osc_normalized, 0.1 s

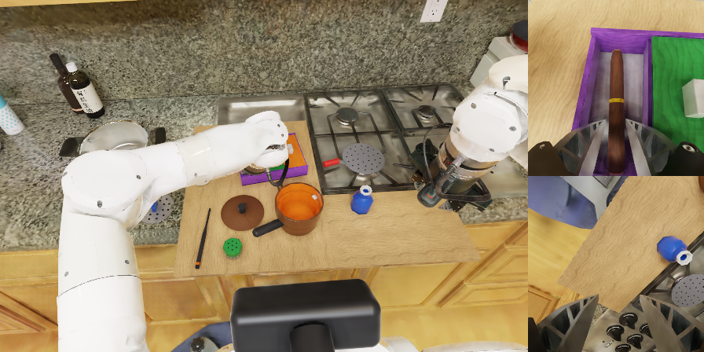R 344 -309 210, 23 -14 -96, 78 62 10, 43. L 599 57 35, 51 13 -85, 24 -97 -1, 21. Camera -21 27 722, 65 -1 -76, -4 -100 -3

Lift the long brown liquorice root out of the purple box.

[0.000, 0.000, 0.000, 0.000, 0.000, 0.000, -0.02, 0.000, 0.001, 0.002, 0.000, 0.000, 0.000, 0.60]
